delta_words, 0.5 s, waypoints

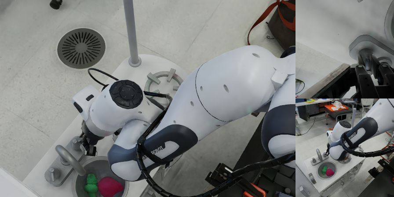R -182 998 347, -40 91 3, 1 4 -100, 16. Camera 1061, 0 90 43, 100 0 0

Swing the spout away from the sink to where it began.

R left 1 up 4 away 8 tipaway 21 ccw 33 tipright 4 close 1
